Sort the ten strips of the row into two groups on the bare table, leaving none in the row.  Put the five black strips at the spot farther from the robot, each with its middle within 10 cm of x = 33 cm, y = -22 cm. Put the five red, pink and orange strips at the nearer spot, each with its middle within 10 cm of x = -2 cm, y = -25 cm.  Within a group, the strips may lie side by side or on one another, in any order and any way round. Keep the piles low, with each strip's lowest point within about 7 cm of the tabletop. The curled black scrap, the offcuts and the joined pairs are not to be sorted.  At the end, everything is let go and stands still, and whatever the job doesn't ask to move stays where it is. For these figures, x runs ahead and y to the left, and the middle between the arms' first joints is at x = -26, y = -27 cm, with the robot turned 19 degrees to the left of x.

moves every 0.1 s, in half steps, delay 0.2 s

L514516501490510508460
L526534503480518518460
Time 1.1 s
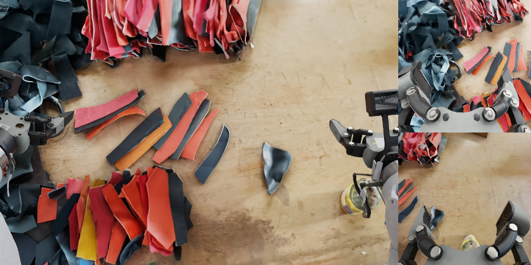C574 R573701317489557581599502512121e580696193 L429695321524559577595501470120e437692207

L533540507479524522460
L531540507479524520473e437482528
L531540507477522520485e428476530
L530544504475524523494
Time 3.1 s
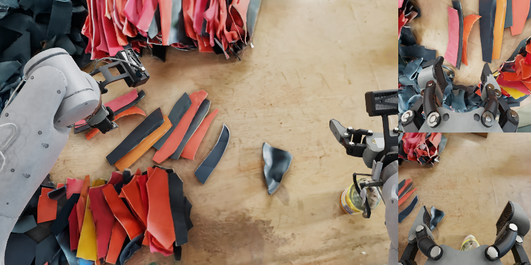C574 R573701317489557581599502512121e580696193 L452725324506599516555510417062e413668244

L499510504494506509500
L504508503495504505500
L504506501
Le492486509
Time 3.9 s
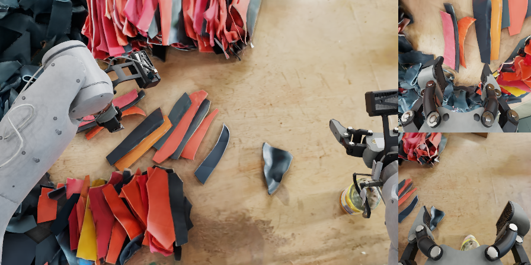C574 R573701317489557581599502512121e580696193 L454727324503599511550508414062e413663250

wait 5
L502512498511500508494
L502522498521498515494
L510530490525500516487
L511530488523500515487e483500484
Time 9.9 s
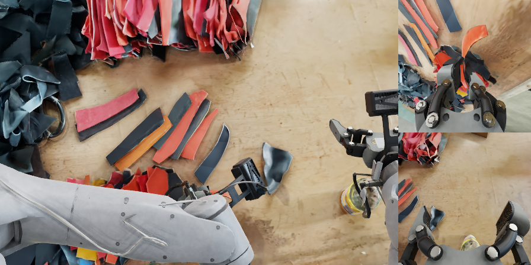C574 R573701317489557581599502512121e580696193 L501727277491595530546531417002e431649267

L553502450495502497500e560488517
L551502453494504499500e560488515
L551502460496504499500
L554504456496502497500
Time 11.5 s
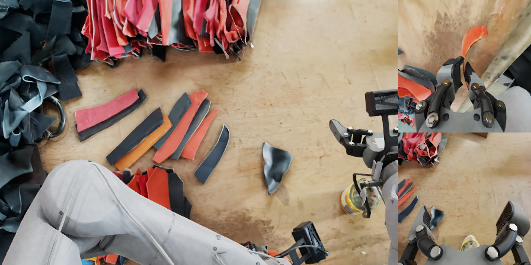C574 R573701317489557581599502512121e580696193 L526740251498598522542520412002e459653267

L504516501
L504516503e508498500
L504510503e508494502
L501504506500500502524
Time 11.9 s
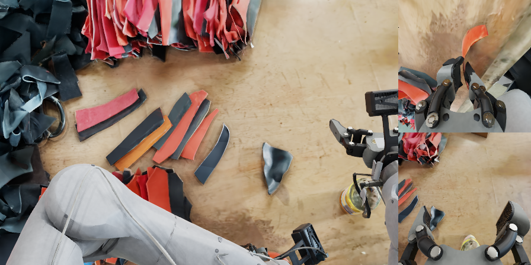C574 R573701317489557581599502512121e580696193 L527743250498598521542520412002e460654266

L500502508500498500524
L500500508502498500517
L501500506
L503500505
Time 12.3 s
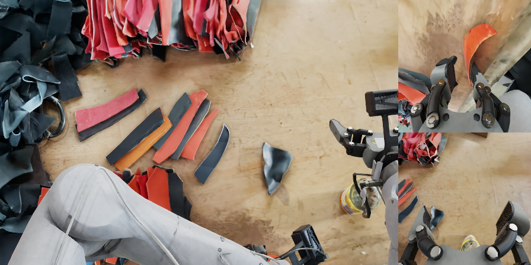C574 R573701317489557581599502512121e580696193 L527743251497598521542520412024e460654266

L501500504
hold
hold
hold
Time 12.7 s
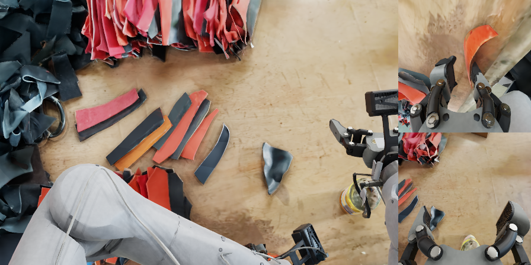C574 R573701317489557581599502512121e580696193 L527743251497598521543520412025e460653267

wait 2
L491460512496500497537
L481420523495500495537
L469430539495500493524
L460462545495500493506
L453478549495498495500
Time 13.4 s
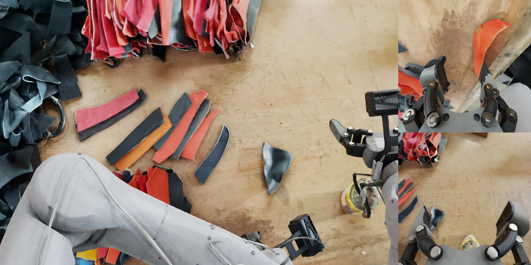C574 R573701317489557581599502512121e580696193 L523733256500598519543517411061e453648269

L455484550497500495500
L453492549497500495500
L451498549
L450498551497498495500
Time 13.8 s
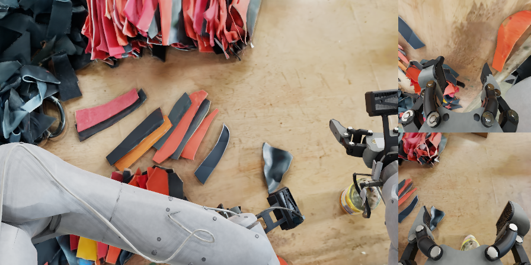C574 R573701317489557581599502512121e580696193 L513731267502599516544514411061e439644270

L450498551497500495500
L450498551497498495500e443478488
L471498531
L468498536498498498500
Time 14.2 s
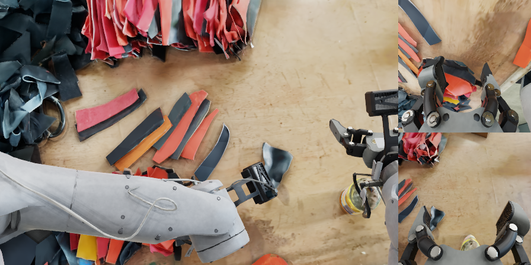C574 R573701317489557581599502512121e580696193 L504730277505599514544510411061e427641269

L458500542
L445500558496496497500
L470498535
L468500536
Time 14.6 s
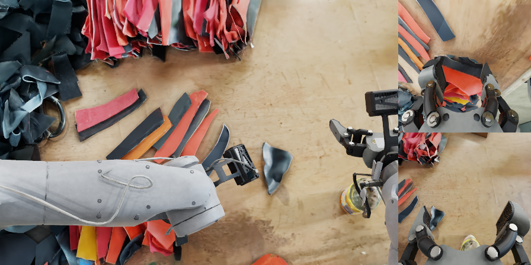C574 R573701317489557581599502512121e580696193 L496730285507599512544508410061e420638267

L462500543496500497500
L449500559497498495500
L449498559e467502481
L447498556498496498500e471506482
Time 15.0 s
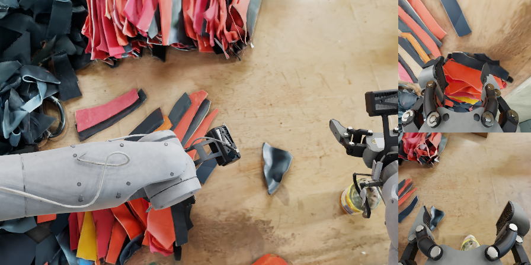C574 R573701317489557581599502512121e580696193 L489731293509599510544505410061e415637265

L450502555496496497500
L468502534
L468502534498498498500
L463504541497500495500
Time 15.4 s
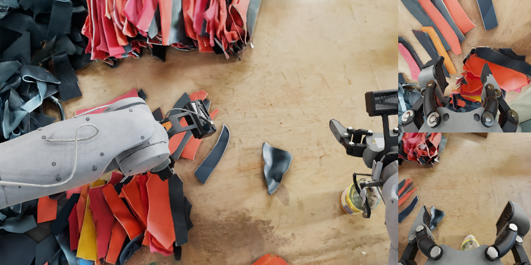C574 R573701317489557581599502512121e580696193 L479730304510599509546504411061e410637262

L447504558497496495500
L449506559497496495500
L449508559
L450508555496498497500
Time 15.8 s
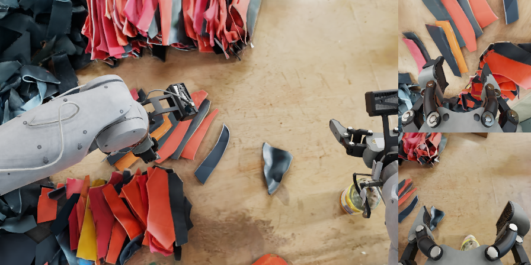C574 R573701317489557581599502512121e580696193 L471731313513599507545500411061e409636261

L471504533e502514498
L472508535498496498500e506518499
L465514540497498495500
L453516547
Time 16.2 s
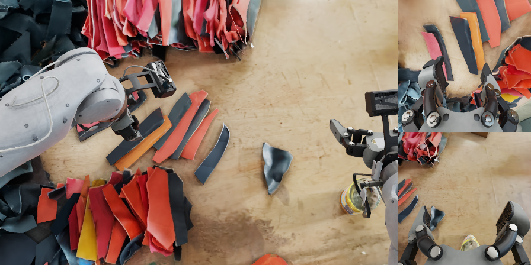C574 R573701317489557581599502512121e580696193 L464732321515599505545498411061e411638262

L471510533498498498500
L479510524
L481510525
L479510522498498498500
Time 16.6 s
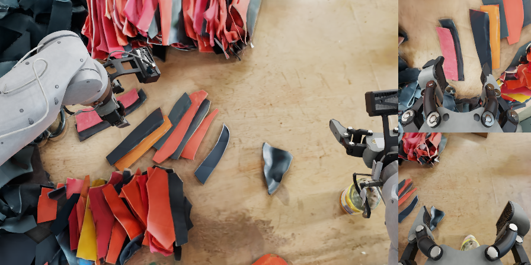C574 R573701317489557581599502512121e580696193 L457735329516599504546496411061e414639263

L484508517
L487508516
L491506512
L492506509
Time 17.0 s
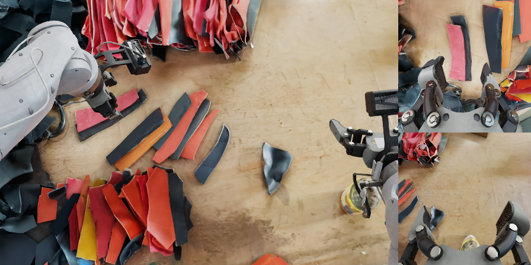C574 R573701317489557581599502512121e580696193 L453736333517598504546495411061e416640264

L492506507498500498500
L492506507
L492506509
L497504505
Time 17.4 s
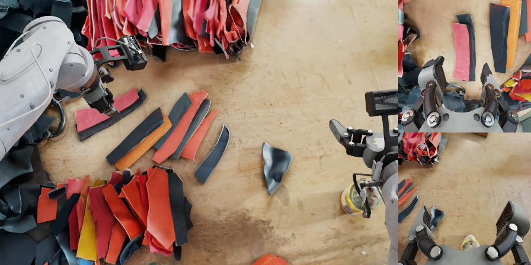C574 R573701317489557581599502512121e580696193 L451737335518598503546494411061e418641265

hold
hold
hold
hold
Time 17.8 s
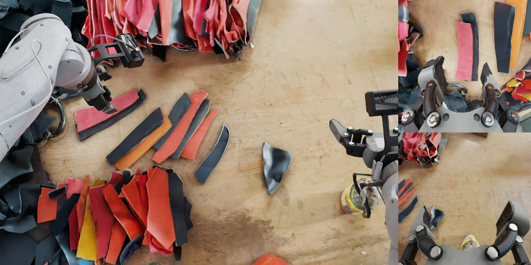C574 R573701317489557581599502512121e580696193 L450737336518598503546494412061e422642266

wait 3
L503520496494504507495
L506538493491506514495
L508542491491504514495
L503524495494502509495
L496518497499500504495
L496520499500500502495
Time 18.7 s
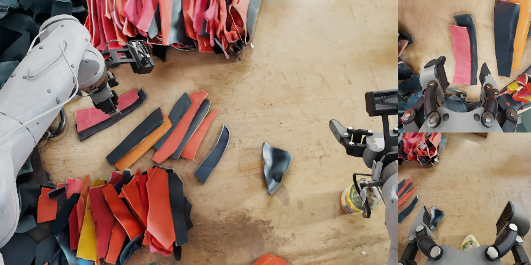C574 R573701317489557581599502512121e580696193 L452743335511599497544493410054e429646268

L496524497500500500495
L498516500500500500495
L496512497500500502495
L498512500500500502495
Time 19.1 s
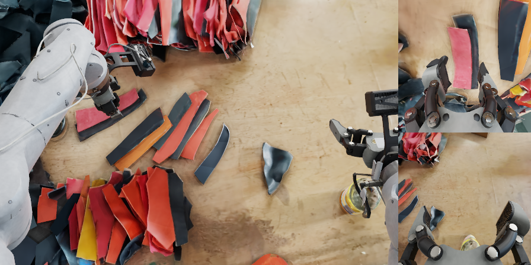C574 R573701317489557581599502512121e580696193 L452747335511599497544493410048e433648268

L498512498500500500495
L498514500
L498514500
L498510498
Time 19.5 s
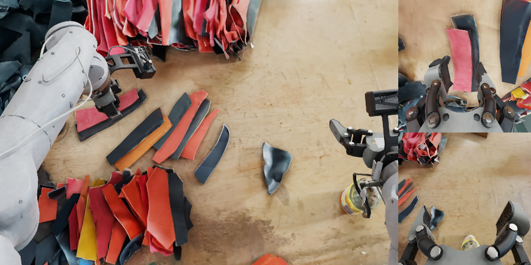C574 R573701317489557581599502512121e580696193 L452749335511599498544493410042e435649268

L498504498
hold
hold
L498502500
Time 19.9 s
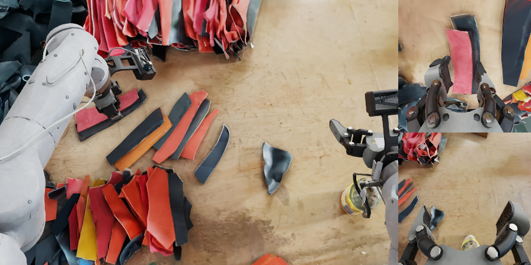C574 R573701317489557581599502512121e580696193 L452750335511599498544493410041e436650268

L498504500
L498502500
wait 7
L498504500
L498504500
L498504500
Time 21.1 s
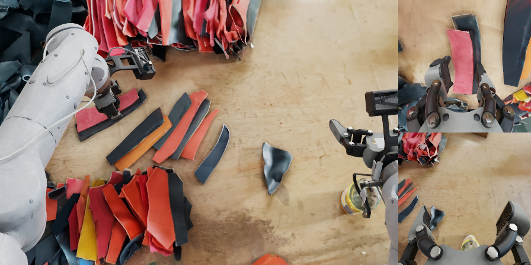C574 R573701317489557581599502512121e580696193 L452750335511599498544493410041e437650268

L498504498
L498504498
L498504498
L498504498
L498504498
L498504498
L498504498
L498504498
L498504498
L498504498
L498504498
L498504498
L498506498
L498506498
L498506498
L499506496
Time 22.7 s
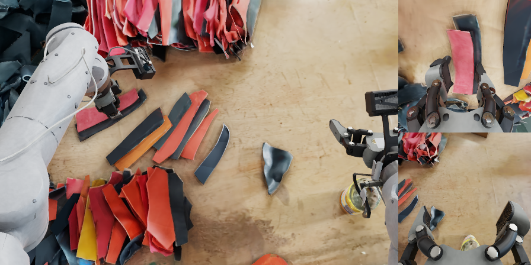C574 R573701317489557581599502512121e580696193 L452750335511599498544493410040e437650268

L499506496
L499506496
L499506496
L499506496
L499506496
L499506496
L499506496
L499506496
L499506496
L499506496
L499506496
L499506496
L499504496
L499504496500500502495
L499504496500500502495
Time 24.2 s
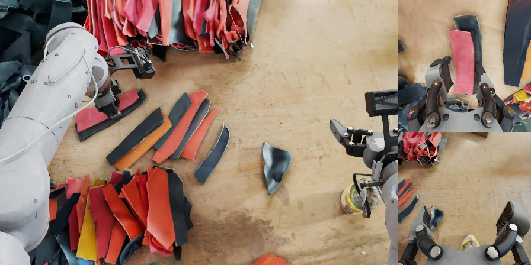C574 R573701317489557581599502512121e580696193 L452750336511599498544493410040e438650268

L499504496498500500495
L501504494498502500495
L501504496500500500495
L501504496500500500495
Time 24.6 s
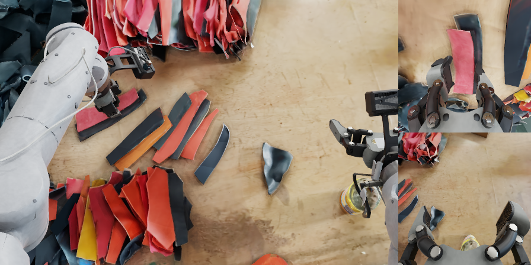C574 R573701317489557581599502512121e580696193 L451750336510599498544494411035e437650268

L503504495498502500495
L503504495498502500495
L501494496498500500508
L501486496
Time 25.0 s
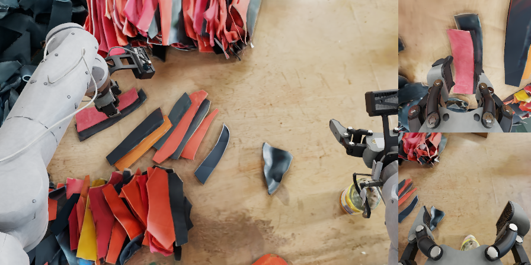C574 R573701317489557581599502512121e580696193 L451750336510599498544494410034e436650268

L502454498
L507426506
L510440512
L510474510
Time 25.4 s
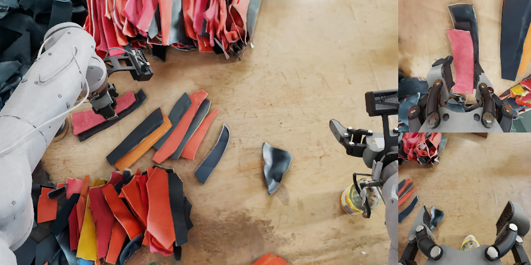C574 R573701317489557581599502512121e580696193 L450744334508600496545492411034e431647268

L509492504
L507494504
L507494504
L503494505
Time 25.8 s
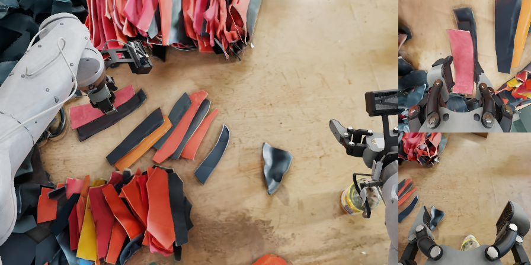C574 R573701317489557581599502512121e580696193 L451741334509600496544493411034e428644268

L503496505
hold
hold
hold
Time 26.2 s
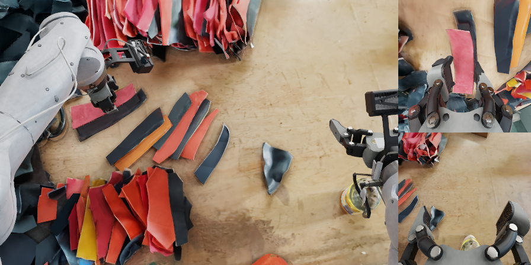C574 R573701317489557581599502512121e580696193 L451741335510599497544493411034e425643267

L528474475502502500500
L554450448502504500500
L566452438500508498500
L559468445500506498500
L552480448500506500500
L531488468
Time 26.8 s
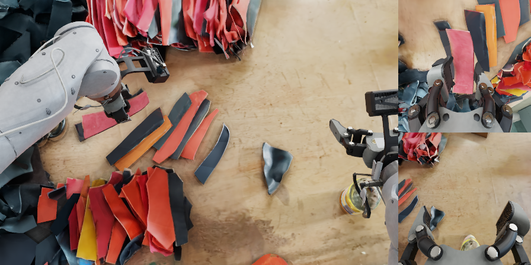C574 R573701317489557581599502512121e580696193 L462733325509600498543494410034e418639265

L534494466e489510492
L540498455502502500500e490514490
L557502441
L533502462
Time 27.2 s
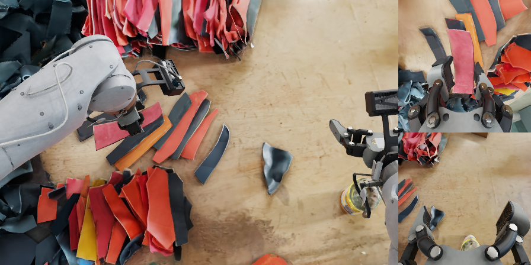C574 R573701317489557581599502512121e580696193 L470731318509600499542495409034e415639264

L532502464500504502500
L542502456
L557502441500506500500
L533504460
